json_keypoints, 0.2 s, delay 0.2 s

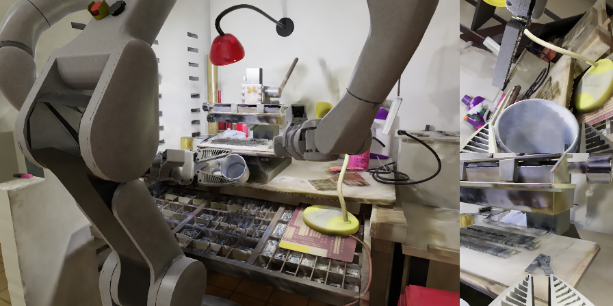R 279 -198 146, 84 50 -22, 51 -86 0, 14. L 180 -73 84, 63 -77 -9, -46 -27 -84, 83. Camera -619 -460 320, 88 43 -21, 43 -90 -1
{"right": {"points": [178.8, -258.3, 172.8, 270.3, -183.4, 146.4, 287.9, -212.7, 146.2]}, "left": {"points": [104.6, 19.3, 95.3, 156.3, -87.4, 40.5, 203.8, -59.3, 127.6]}}

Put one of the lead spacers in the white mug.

{"right": {"points": [236.6, -246.3, 161.3, 323.1, -163.1, 144.6, 343.3, -191.2, 144.6]}, "left": {"points": [104.6, 19.4, 95.4, 165.7, -81.8, 57.8, 194.6, -64.7, 110.6]}}
